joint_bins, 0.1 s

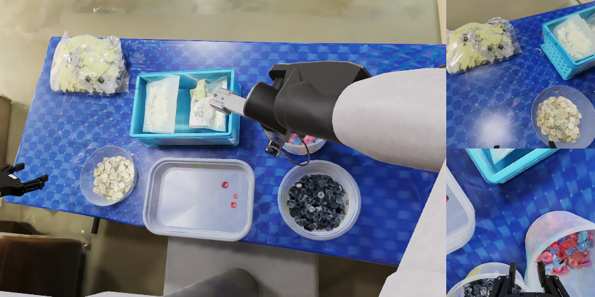R joints 63 29 -117 -77 72 46 -5, 358 -152 105, 5 -2 -100, 86 -50 5, 31. L joints 31 17 -34 -94 14 19 -57, 265 430 177, 53 -21 -82, -38 -93 -1, 70. Camera 150 -197 869, 24 22 -94, 6 -97 -22

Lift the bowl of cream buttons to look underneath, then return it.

133 133 130 118 131 134 124 116 128 128 128 128 128 128 128 255
